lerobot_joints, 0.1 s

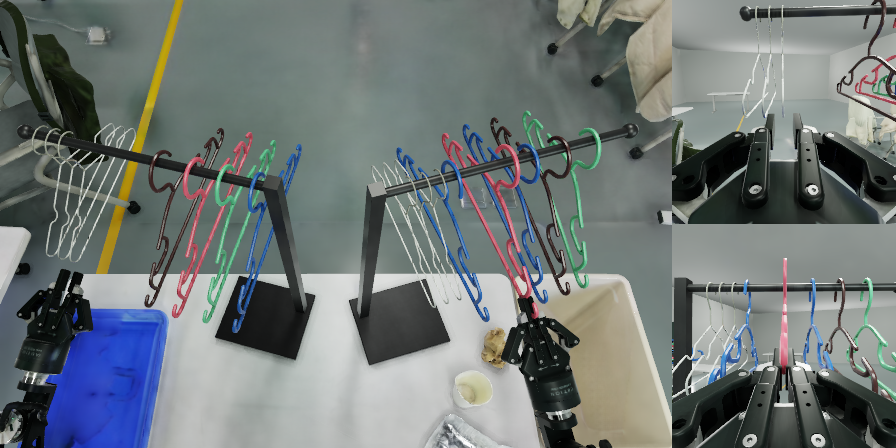R joints -5 -41 76 96 55 36 -5, 428 -323 461, 89 27 37, 29 -96 -1, 6. L joints -10 41 -78 -61 -70 -25 31, 484 473 414, 96 -18 20, -18 -98 0, 23. Camera 159 -25 1223, 48 2 -88, 2 -100 -1
{"right_j1.pos": -5.0, "right_j2.pos": -40.9, "right_j3.pos": 75.8, "right_j4.pos": 95.8, "right_j5.pos": 54.7, "right_j6.pos": 35.7, "right_j7.pos": -5.3, "right_grip.pos": 6, "left_j1.pos": -9.6, "left_j2.pos": 40.9, "left_j3.pos": -78.2, "left_j4.pos": -61.0, "left_j5.pos": -70.1, "left_j6.pos": -25.2, "left_j7.pos": 30.9, "left_grip.pos": 26}

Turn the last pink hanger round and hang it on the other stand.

{"right_j1.pos": -2.3, "right_j2.pos": -37.9, "right_j3.pos": 74.1, "right_j4.pos": 92.7, "right_j5.pos": 52.6, "right_j6.pos": 36.8, "right_j7.pos": -5.3, "right_grip.pos": 0, "left_j1.pos": -10.0, "left_j2.pos": 41.7, "left_j3.pos": -76.2, "left_j4.pos": -60.9, "left_j5.pos": -71.7, "left_j6.pos": -26.2, "left_j7.pos": 30.6, "left_grip.pos": 26}
